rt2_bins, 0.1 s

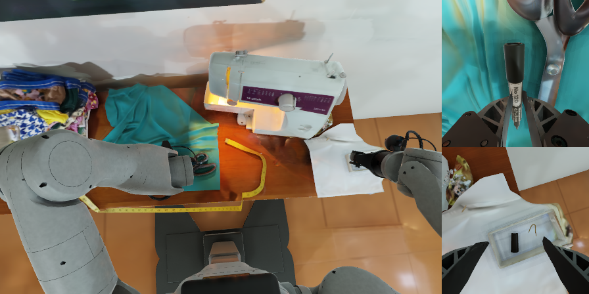R 303 -464 105, 30 -9 -95, -31 -95 0, 81. L 369 168 21, 32 22 -92, -94 -3 -33, 16. Camera 176 0 929, 24 -2 -97, -9 -100 0

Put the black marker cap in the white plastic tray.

0 128 128 128 128 128 128 2 128 128 128 128 128 128 255
